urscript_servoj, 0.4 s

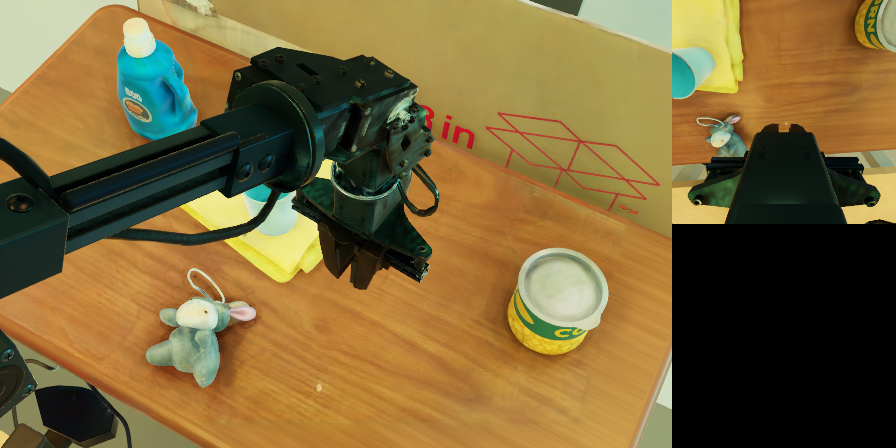R joints -14 3 21 0 69 -9, 276 -64 115, -6 0 -100, -10 -100 0, 9. Camera 31 -184 600, 46 25 -85, 48 -88 0
servoj([-0.2390, 0.0522, 0.3628, 0.0032, 1.1986, -0.1487])
rq_move(209)

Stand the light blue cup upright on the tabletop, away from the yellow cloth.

servoj([-0.0049, 0.0658, 0.2790, 0.0024, 1.1768, -0.0425])
rq_move(102)
